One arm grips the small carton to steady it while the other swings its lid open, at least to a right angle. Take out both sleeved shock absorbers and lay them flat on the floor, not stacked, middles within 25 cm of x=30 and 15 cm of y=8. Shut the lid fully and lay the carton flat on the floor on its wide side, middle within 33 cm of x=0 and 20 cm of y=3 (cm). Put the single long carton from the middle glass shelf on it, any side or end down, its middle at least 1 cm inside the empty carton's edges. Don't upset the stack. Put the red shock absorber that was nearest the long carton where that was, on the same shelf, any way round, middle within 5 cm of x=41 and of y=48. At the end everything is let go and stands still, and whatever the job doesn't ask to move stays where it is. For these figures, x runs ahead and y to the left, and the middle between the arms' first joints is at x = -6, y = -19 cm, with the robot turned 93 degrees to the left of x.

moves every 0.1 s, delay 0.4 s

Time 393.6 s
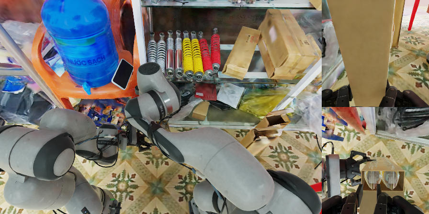C556 R487691355499600502599501515029e555615255 L489744355590541513514501401053e414612291

L502507500
L502507500
L502507500
R500510501 L502507500
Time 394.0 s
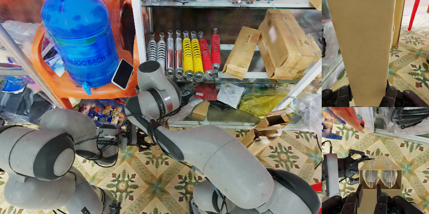C556 R487691355500600500599500515029e554615255 L489744355590541513514501401053e414612291

R499520503 L502507500
R499527504 L502507500
R499531505 L502507500
R499527505 L502507500
R499522505503501501500 L502507500
R499519504504501501500 L502507500
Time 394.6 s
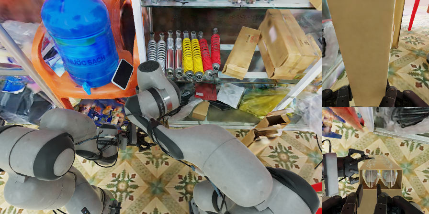C556 R487693354501600498599500515029e554614257 L489744355590541513514501401053e414612291

R499519504504501501500 L502507500
R499520503504501501500 L502507500
R499522503503501501500 L502507500
R499523503503501502500 L502507500
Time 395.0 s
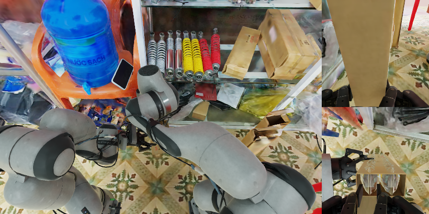C556 R487699355501600497599499515029e553614259 L489744355590541513514501401053e414612291

R499523503503501502500 L502507500
R500524502503501502500 L502507500
R500524502503501502500 L502507500
R499519501503501502500 L502507500
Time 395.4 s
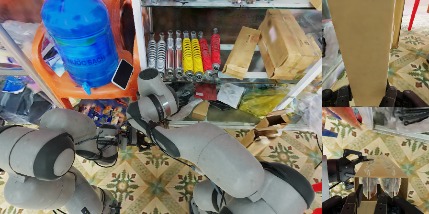C556 R488703355501600497599499516029e553614259 L489744355590541513514501401053e414612291

R499513501503501502500 L502507500
R498509501503501502500 L502507500
R498506502503501502500 L502507500
R498507502503501502471 L502507500
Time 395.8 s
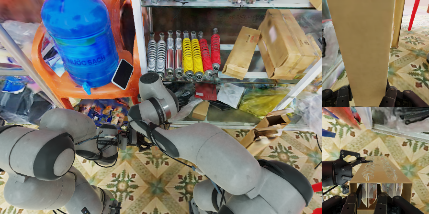C556 R488708356502600498599499515029e553614260 L489744355590541513514501401053e414612291

R498507502503501502471 L502507500
R498507502503501502473 L502507500
R498507502503501502478 L502507500
R498507502503501502478 L502507500
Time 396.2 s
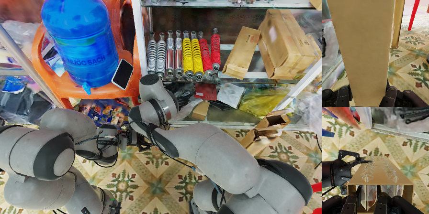C556 R488709355502600498599499515027e553614260 L489744355590541513514501401053e414612291

R498507501503501502478 L502507500
R499493499 L502507500
R500479499 L502507500
R500465499 L502507500
